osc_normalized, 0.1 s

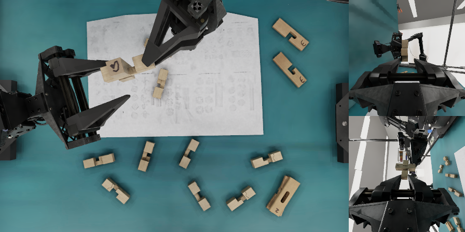R 83 39 313, -71 70 0, -1 -1 -100, 19. L 55 94 280, 28 -91 31, -95 -30 -1, 45. Camera -4 6 698, 2 0 -100, 1 -100 0

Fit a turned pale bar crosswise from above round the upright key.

[0.000, 0.000, 0.000, 0.000, 0.000, 0.000, 1.00, -0.050, -0.001, -0.066, 0.108, -0.088, -0.003, -0.44]
